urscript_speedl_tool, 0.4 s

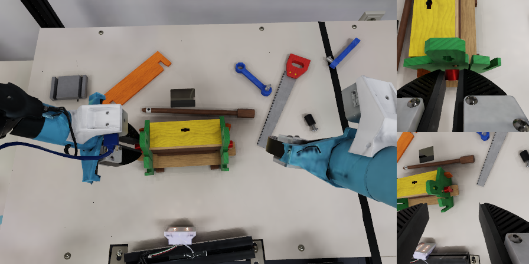R 151 410 125, -29 84 46, 94 33 -3, 60. L -129 545 165, 60 80 3, 6 0 -100, 16. Camera 619, 0 94 34, 100 0 0

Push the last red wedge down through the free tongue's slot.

speedl(in_tool([0.000, 0.000, 0.000, 0.00, 0.00, 0.00]), a=5) # right
rq_move(93) # right
speedl(in_tool([-0.015, -0.002, 0.026, 0.01, -0.04, -0.01]), a=5) # left
rq_move(255) # left
